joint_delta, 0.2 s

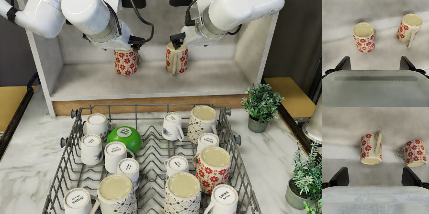R joints 0 -15 -42 -59 60 111, 168 -114 254, 75 17 -64, -21 98 1, 88. L joints -2 -13 -46 59 60 -109, 152 93 256, 74 -20 -64, -27 -96 0, 89. Camera -619 48 601, 80 -8 -59, -9 -100 1

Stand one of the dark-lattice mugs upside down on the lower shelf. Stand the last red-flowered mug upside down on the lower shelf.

R500500500500500500501 L412514525541450487501
